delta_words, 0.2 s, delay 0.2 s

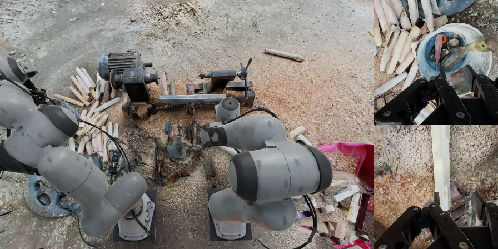R 165 1083 380, 1 100 -4, -58 -3 -81, 48. L -742 948 510, 0 99 -14, -100 0 -1, 32. Camera 1245, -1 92 38, 100 1 0

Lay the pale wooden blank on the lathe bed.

R right 6 down 29 away 2 tipaway 1 ccw 3 open 1 L right 0 tipaway 0
